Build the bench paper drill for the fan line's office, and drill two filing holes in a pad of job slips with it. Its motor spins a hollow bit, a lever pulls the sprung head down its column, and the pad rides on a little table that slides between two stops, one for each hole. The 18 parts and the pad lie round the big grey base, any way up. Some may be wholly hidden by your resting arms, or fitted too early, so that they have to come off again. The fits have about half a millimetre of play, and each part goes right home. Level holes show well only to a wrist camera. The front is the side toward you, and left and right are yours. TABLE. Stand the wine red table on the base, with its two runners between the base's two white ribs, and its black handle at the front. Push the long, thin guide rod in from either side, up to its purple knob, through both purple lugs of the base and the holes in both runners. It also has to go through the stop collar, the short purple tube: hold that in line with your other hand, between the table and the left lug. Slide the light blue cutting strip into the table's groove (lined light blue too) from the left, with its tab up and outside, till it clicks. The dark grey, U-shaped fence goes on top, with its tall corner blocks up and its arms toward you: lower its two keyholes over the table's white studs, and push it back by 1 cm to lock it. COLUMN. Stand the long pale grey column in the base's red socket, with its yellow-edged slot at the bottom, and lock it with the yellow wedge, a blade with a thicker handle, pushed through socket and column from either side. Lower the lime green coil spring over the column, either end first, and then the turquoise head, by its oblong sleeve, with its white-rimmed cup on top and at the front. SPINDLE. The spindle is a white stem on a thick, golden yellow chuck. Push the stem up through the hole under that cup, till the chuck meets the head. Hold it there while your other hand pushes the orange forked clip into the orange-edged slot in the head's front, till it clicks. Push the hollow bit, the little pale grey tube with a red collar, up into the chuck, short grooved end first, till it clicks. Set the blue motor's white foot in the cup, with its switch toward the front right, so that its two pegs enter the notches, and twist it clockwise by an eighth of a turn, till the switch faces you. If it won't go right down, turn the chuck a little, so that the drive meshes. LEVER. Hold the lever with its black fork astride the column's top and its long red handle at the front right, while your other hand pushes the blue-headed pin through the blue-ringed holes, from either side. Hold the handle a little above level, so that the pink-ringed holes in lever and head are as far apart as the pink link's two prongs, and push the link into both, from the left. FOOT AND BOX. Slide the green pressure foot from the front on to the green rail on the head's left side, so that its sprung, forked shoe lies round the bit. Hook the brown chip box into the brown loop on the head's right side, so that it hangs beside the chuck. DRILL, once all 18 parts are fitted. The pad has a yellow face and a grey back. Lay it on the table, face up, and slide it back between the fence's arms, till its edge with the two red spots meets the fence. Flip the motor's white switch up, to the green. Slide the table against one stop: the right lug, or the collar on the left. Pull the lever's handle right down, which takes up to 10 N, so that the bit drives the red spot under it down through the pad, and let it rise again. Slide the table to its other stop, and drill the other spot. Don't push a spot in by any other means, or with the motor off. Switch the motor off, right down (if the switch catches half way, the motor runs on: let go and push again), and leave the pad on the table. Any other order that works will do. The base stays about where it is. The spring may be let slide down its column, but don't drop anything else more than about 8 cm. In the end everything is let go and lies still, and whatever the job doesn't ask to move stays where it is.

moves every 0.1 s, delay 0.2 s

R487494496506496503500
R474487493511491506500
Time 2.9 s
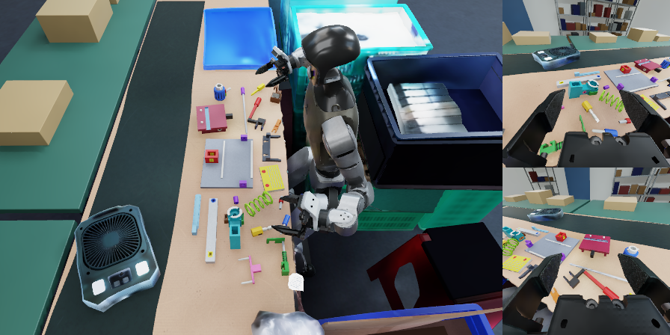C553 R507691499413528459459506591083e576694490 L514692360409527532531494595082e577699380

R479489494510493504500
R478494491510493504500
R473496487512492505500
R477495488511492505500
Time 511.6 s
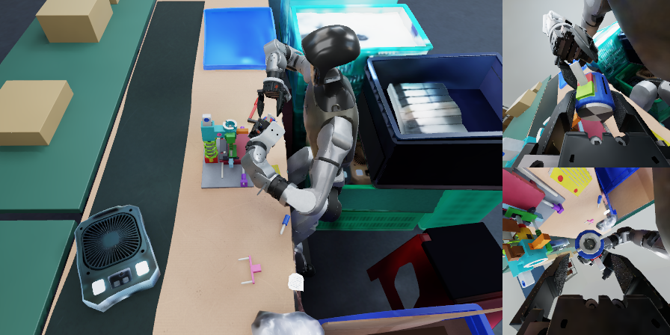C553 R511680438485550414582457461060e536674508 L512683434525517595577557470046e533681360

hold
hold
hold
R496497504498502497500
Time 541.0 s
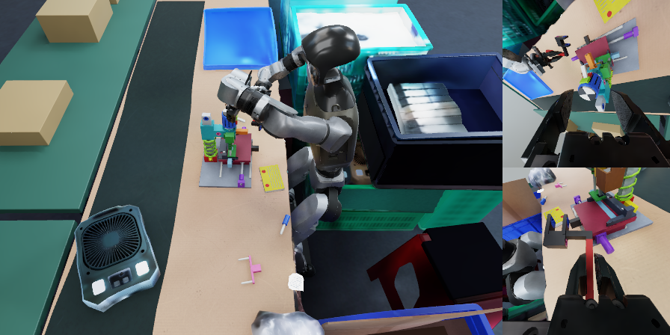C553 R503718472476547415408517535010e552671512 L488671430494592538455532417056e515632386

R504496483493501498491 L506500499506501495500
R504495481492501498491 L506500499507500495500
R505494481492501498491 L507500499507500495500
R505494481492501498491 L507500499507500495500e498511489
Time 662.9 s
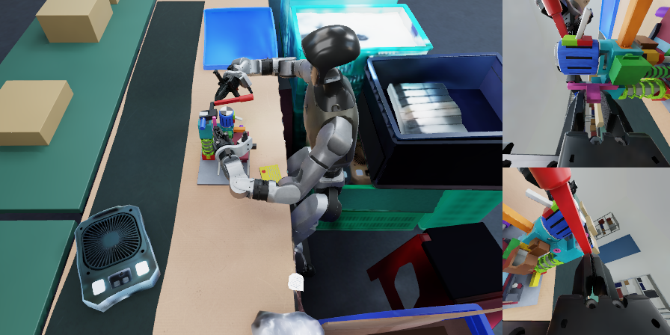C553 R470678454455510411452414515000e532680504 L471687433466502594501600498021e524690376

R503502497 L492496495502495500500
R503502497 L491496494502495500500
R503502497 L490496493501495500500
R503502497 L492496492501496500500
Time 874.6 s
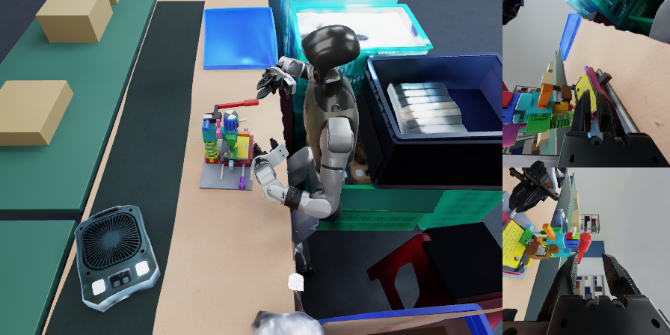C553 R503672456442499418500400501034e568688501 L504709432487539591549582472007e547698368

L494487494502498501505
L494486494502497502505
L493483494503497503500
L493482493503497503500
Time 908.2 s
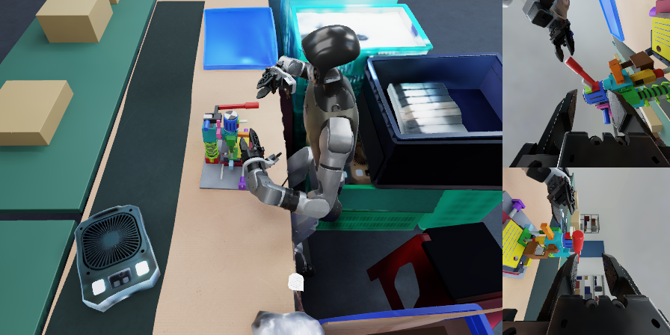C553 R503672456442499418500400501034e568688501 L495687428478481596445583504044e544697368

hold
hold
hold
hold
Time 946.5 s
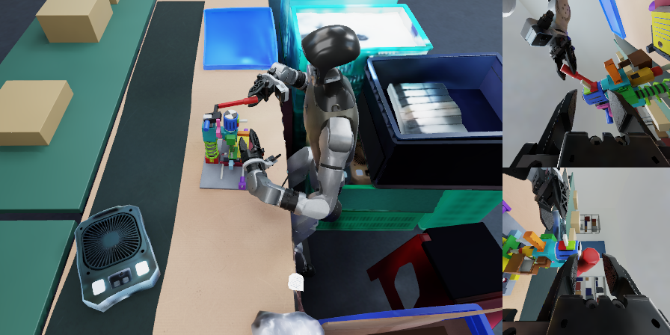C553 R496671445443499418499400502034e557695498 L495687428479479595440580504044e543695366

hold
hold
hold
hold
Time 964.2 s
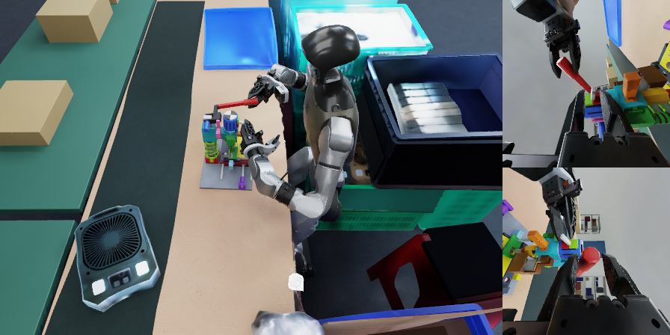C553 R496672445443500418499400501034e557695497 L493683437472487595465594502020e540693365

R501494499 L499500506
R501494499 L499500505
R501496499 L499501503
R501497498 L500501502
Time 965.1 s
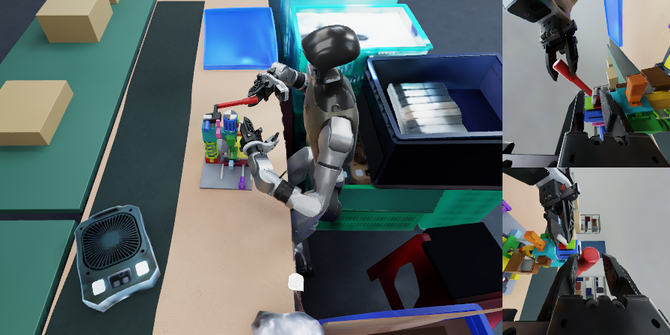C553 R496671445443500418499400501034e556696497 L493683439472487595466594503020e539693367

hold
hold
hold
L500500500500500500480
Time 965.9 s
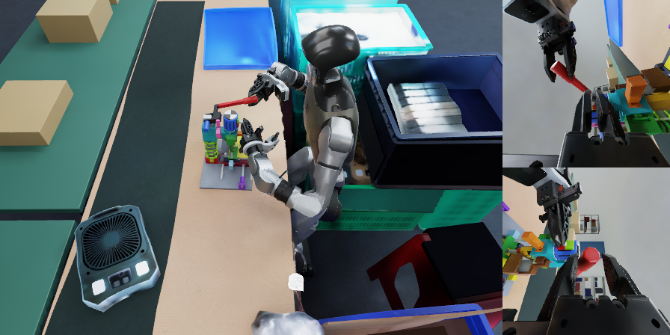C553 R496670444443499418499400501034e556696497 L493683439472487595465594503005e538694367

L499501500500500500495
L500501500
hold
hold
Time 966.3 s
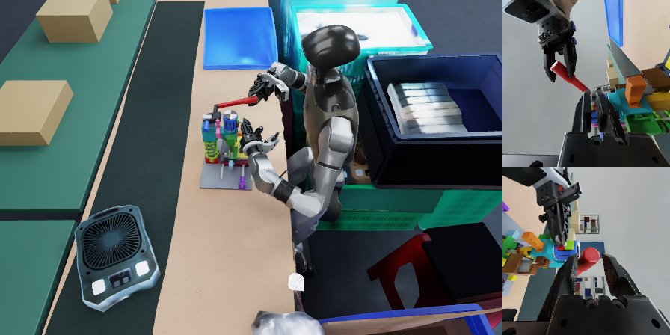C553 R496670444443499418499400501034e556696497 L493683439472486595465594503006e538694367

hold
L500502500499500502495
L499504499499500503495
L499506499499500504495
L499506499499500503495
L499507500498499503495
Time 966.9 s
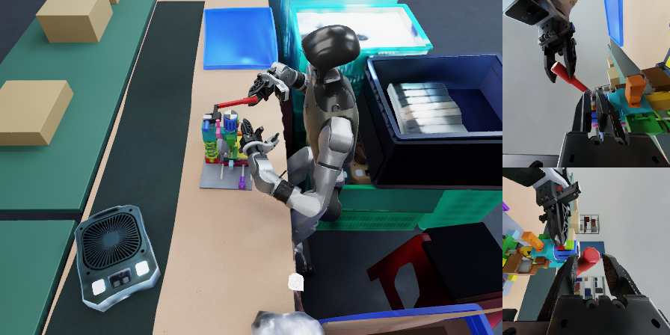C553 R496670444443499418500400501034e556696497 L493683439473485595462593504005e538694367

L499509500497499504495
L499510500497499504495
L499510499497499503495
L499511499496499502495
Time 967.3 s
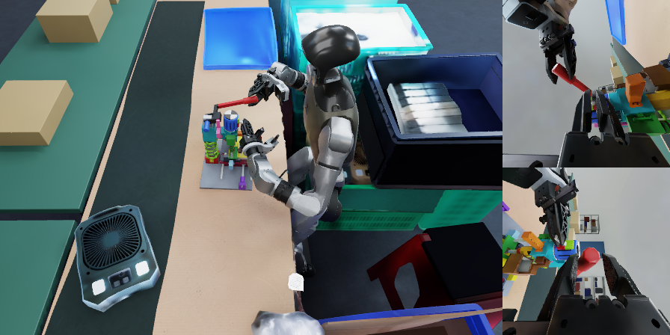C553 R496670444443499418500400501034e556696497 L493683439474483595457590505005e539694367

L499513499496499502495
L499514500496499501495
L499513500496499500495
L499512500496500498495
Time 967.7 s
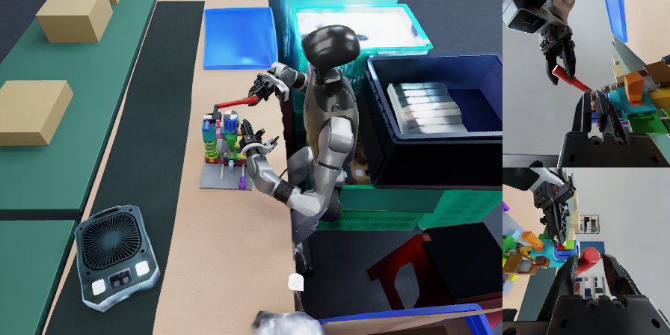C553 R496670444443499418500400501034e556696497 L493683439475481595453588505005e539694368

L499512500496500498495
L500512500495500498495
L500512500495499498495
L500512500495499498495
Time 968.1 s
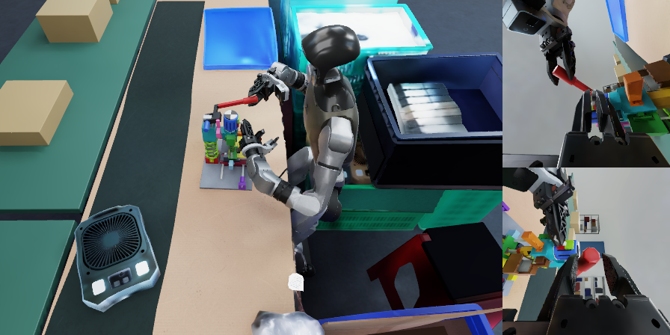C553 R496670444443499418500400501034e556696497 L493683439475480595452588506006e538695368

L499513499495499497495
L499513499495499497495
L499513499495499497495
L499513499495499497495
L499513499495499497495
L499512500495499497495
L499512500495499497495
L499513499495499497495
L499513499495499497495
L499507500498500499495
L499501500500500500495
L500501500500500500514
L499502500499500500514
L499502500499500500510
L501499500
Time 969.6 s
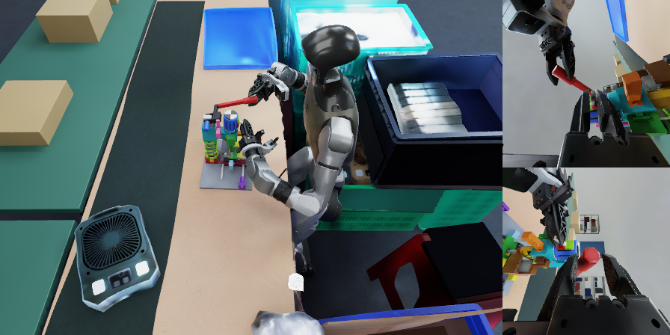C553 R496670444443499418499400501034e556696497 L492685439474482595452588504017e538695368

L501498500
L501498500
L501498500
L501498500
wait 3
R501502501 L502500494
R502504502 L503501488
R502506503 L504502485
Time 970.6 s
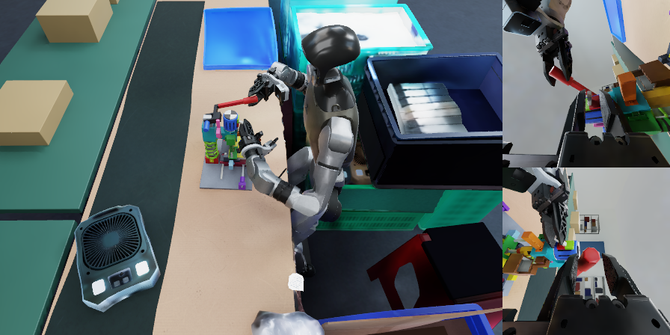C553 R496670444443499418499400502034e556696497 L492685439475482595452588504018e539694367

R501507504 L505502485
R501506503 L503501489
R503504507 L503501491501500500540
R505503510 L502502492501500500540
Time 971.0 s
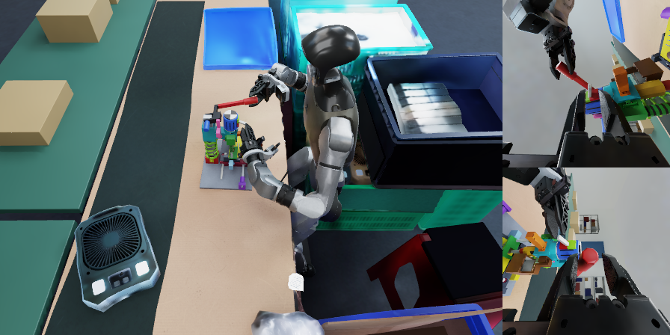C553 R497671445443498418500400502034e558696496 L494685434475482595452588504018e541693365

R507501511 L502503491500499500537
R508499510 L501504491499499500518
R507499509 L501504492499499499507
R506500508 L501503493
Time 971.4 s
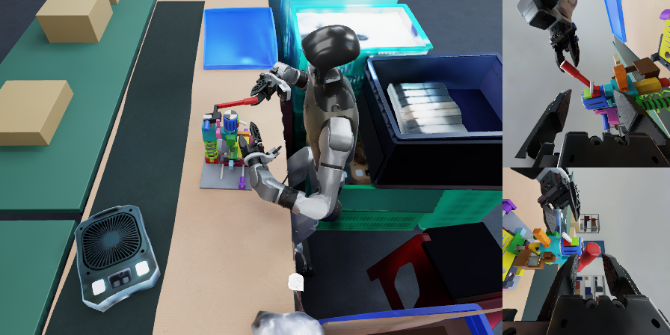C553 R498672449442499418500400501034e561695497 L495685431475481595452587505068e543692364

R505500506 L500503494
R505500506 L500503494
R504500506 L500504494
R504500506 L500504494
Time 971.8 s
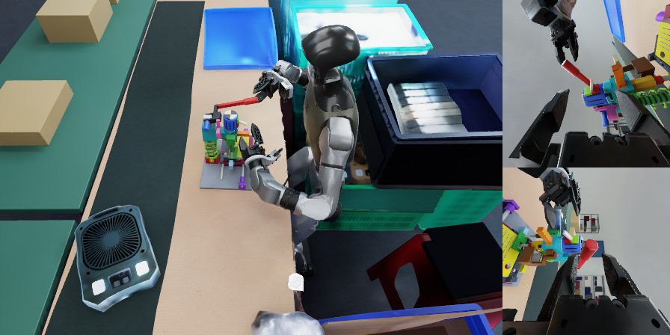C553 R500672451442499418500400502034e564694497 L495686429476480595452587506069e544691362

R504500506 L499504495
R504501505 L499504495
R504501505 L500504494
R504500505 L500504494
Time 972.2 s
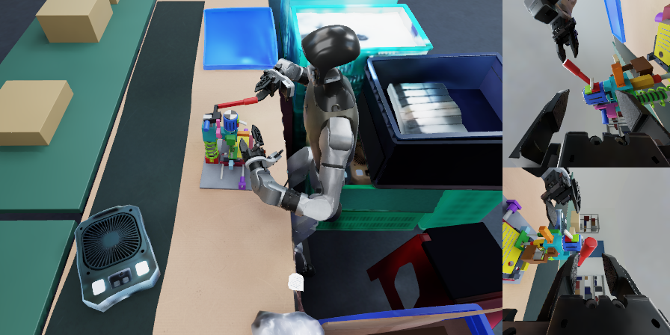C553 R501672453442499418500400501034e565693498 L496686428476480595452588506069e544691362

R504500506 L500504495
R504500506 L499504495
R504500506 L499505494
R504500505 L499505494
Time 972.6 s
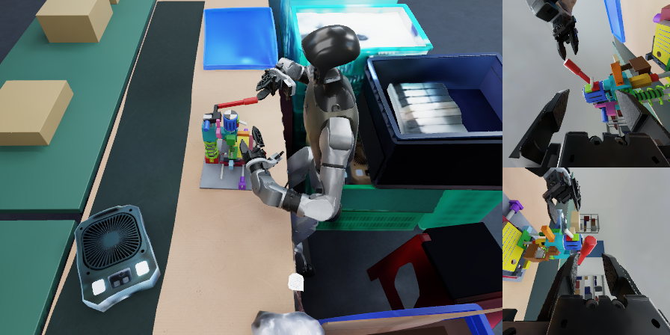C553 R502672454442499418500400502034e567692498 L496686427476480595452588506069e545690361

R504500505 L500504495
R503500505 L500504495
R502500503 L499504496
R501500502 L499503498
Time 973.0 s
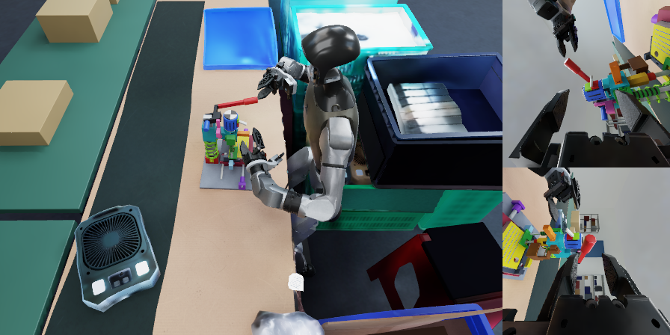C553 R503672456442499418500400501034e568691498 L496686425475480595452588506069e545690361

L499504498
L499503498
L499503498
L499502499
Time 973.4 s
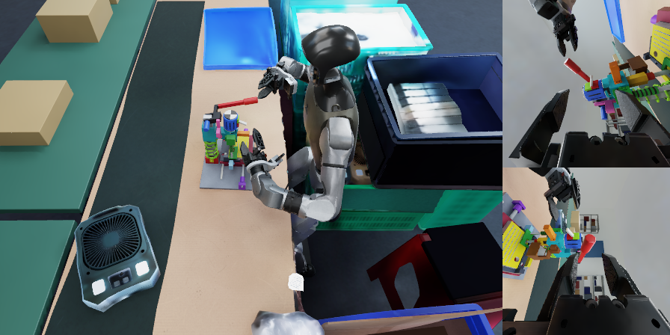C553 R504672456443499418501400501034e568691498 L496687425475480595452588506069e546690361

L499502499
L499502499
hold
hold
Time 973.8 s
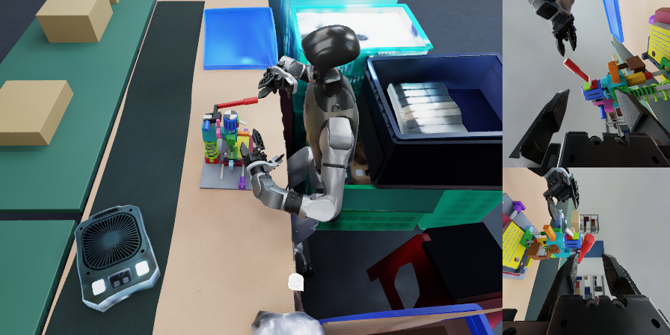C553 R504672456443498418500400502034e568691499 L496687425475481595452588505069e546690361

hold
hold
hold
hold
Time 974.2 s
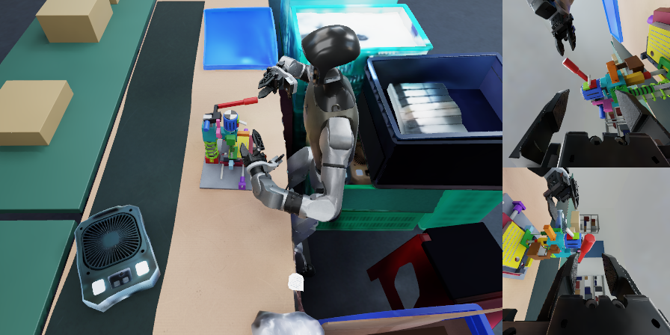C553 R504672456443499418500400502034e568691499 L496687425475481595453588505069e546690361

hold
hold
hold
hold
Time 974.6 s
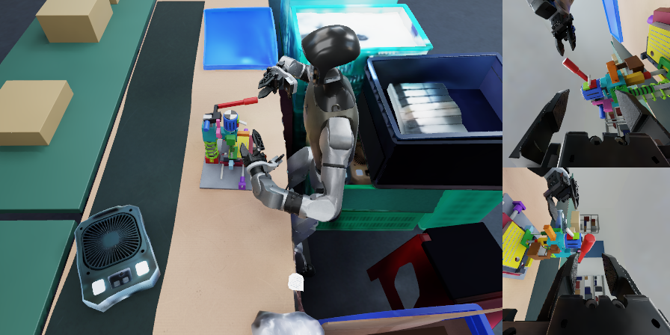C553 R504672456443499418500400502034e568691499 L496687425475481595453588505069e546690361

hold
hold
hold
hold
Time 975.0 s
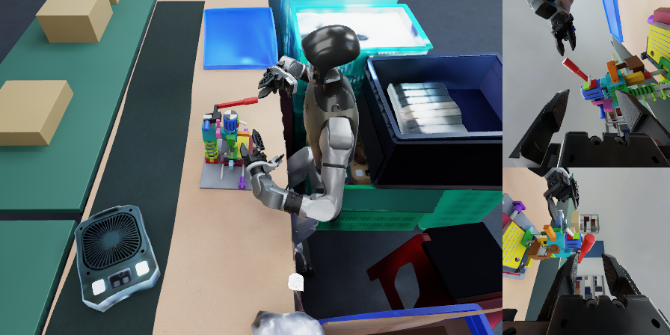C553 R504672456443499418500400502034e568691499 L496687425475481595453588505069e546690361

done
